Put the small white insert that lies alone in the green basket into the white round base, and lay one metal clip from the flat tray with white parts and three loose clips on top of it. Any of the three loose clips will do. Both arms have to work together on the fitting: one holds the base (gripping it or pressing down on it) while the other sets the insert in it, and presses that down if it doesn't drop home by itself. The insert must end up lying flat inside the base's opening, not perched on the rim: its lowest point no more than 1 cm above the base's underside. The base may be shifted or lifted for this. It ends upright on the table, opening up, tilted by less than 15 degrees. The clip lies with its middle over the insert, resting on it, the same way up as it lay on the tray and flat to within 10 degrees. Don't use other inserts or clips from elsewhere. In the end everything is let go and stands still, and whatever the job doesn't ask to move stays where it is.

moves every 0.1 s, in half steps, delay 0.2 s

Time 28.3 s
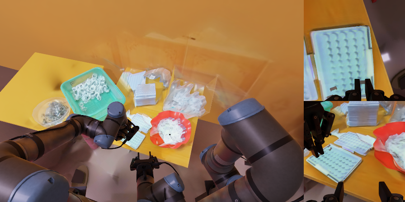C557 R491744325493553584600500508055 L460753353500600500441500419010

L424498532500490500490
L479500506
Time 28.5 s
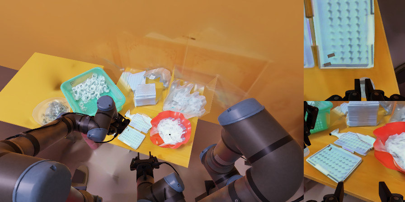C557 R491744325493553584600500508055 L446753361500600500447500415010

hold
hold
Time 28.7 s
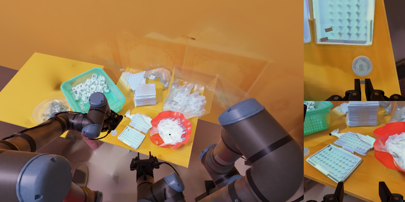C557 R491744325493553584600500508055 L440752364500600500450500414010

hold
L507510495
L513518493
L515524492
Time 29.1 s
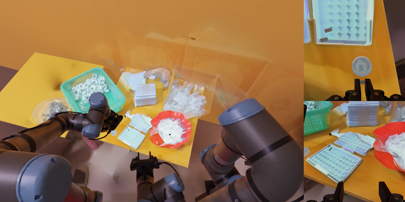C557 R491744325493553584600500508055 L440752364500600500449500414010

L511518493
L505518494
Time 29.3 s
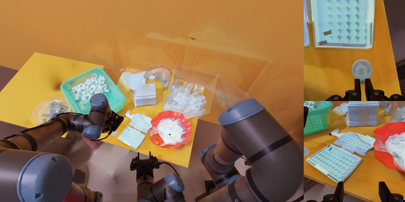C557 R491744325493553584600500508055 L442754363500600500449500414010

L502518498
L500514500
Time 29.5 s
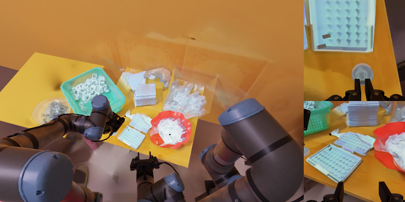C557 R491744325493553584600500508055 L443756363500600500449500414010

L502510500
L500506498
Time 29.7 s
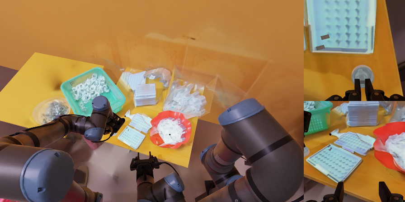C557 R491744325493553584600500508055 L443757363500600500449500414010

L500506498
hold
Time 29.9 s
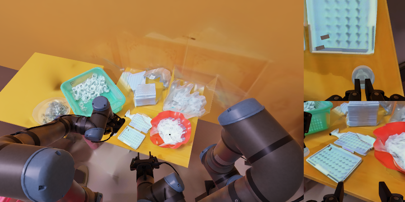C557 R491744325493553584600500508055 L443758363500600500449500414010

L500500502500498500514
L500500500500498500509
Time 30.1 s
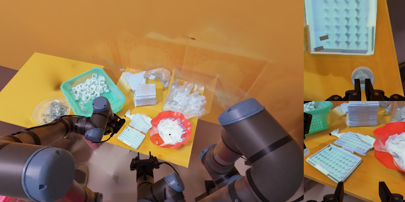C557 R491744325493553584600500508055 L443758362500600500449500414010

L500500500500500500509
hold
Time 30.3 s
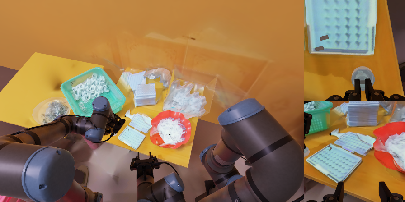C557 R491744325493553584600500508055 L443758362500600500450500414015

L500488500500500500530
L500476500500498500530
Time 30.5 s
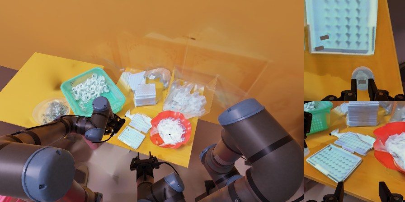C557 R491744325493553584600500508055 L443758362500600500450500414020

L500472502500500500528
L500472502500500500516
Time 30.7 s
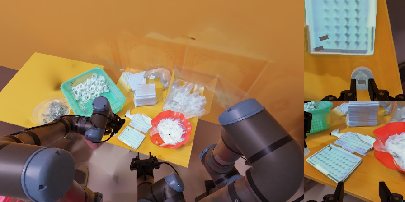C557 R491744325493553584600500508055 L443758362500600500450500414027

L500470502
L500470502
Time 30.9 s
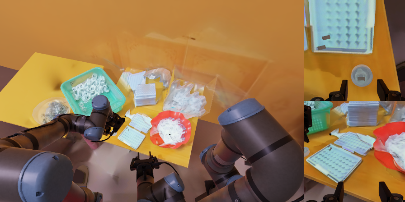C557 R491744325493553584600500508055 L443755362500600500450500414048

L500484502
L500494502
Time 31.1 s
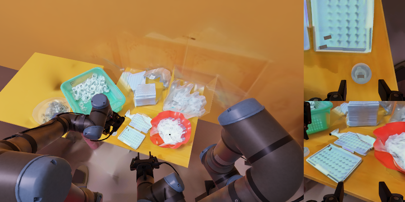C557 R491744325493553584600500508055 L443752362500600500450500414050

hold
hold
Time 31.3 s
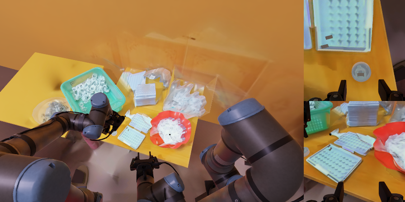C557 R491744325493553584600500508055 L443751362500600500450500414050

L500472504
L501410508
L500354504
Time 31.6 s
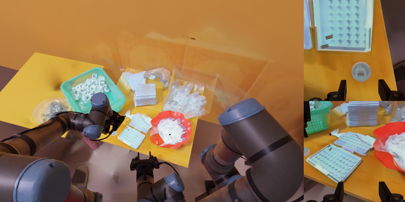C557 R491744325493553584600500508055 L443751362500600500450500414050

L500362498
L499424494
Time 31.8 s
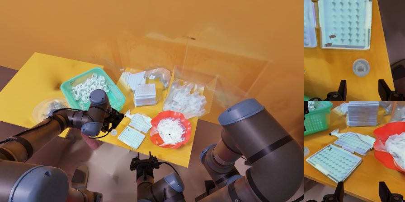C557 R491744325493553584600500508055 L443742363500600499450500414050

L500480498
hold
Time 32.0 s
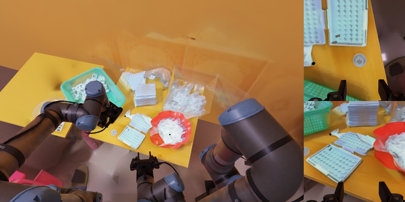C557 R491744325493553584600500508055 L443730363500600500450500414050

hold
hold
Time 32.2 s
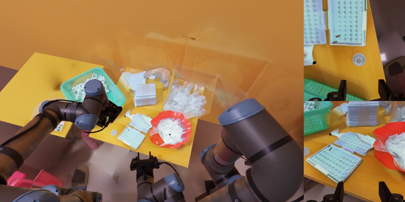C557 R491744325493553584600500508055 L443729362500600500450500414050

hold
hold
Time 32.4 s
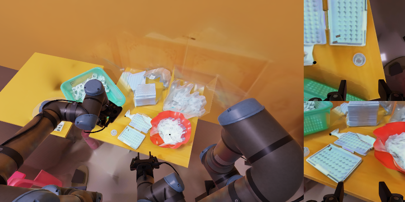C557 R491744325493553584600500508055 L443729362500600500450500414050

hold
hold
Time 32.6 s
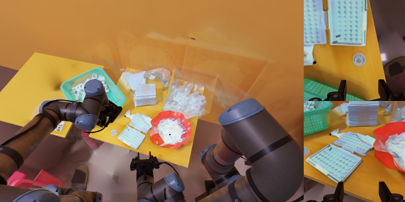C557 R491744325493553584600500508055 L443729362500600500450500414050

hold
hold
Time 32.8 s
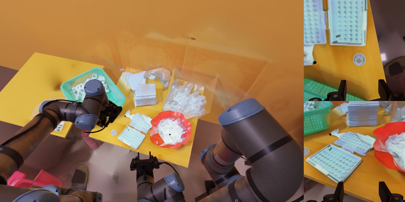C557 R491744325493553584600500508055 L443729362500600500450500414050

hold
hold
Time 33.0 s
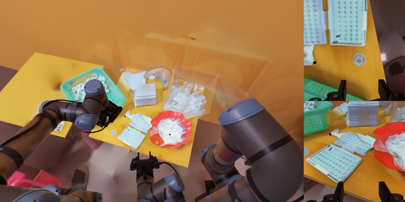C557 R491744325493553584600500508055 L443729362500600500450500414050

hold
hold
